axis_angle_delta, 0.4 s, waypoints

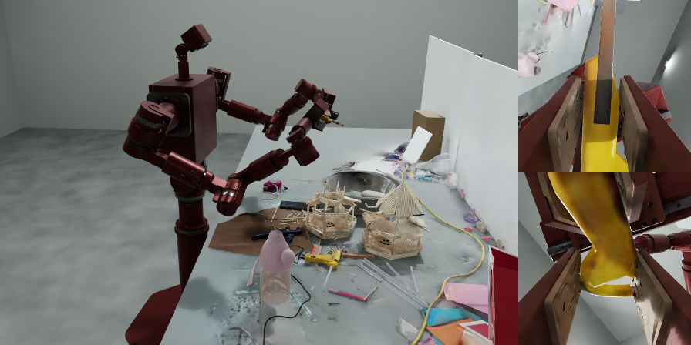R 506 -76 481, 14 99 4, -61 12 -78, 27. L 541 -77 461, 19 -98 -8, 31 -1 95, 18. Base. Head 1 55. Camera 629 -1761 868, -18 92 -34, 98 19 0

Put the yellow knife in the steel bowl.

right position: 0.1 0.2 0.2; rotation: -0.21 -0.60 0.77 0.6; gripper: 2.1
left position: -0.1 0.0 -0.1; rotation: 0.28 -0.46 -0.84 0.4; gripper: 0.0
base: 0.0 0.0 0.0
head: 0.0 -0.2
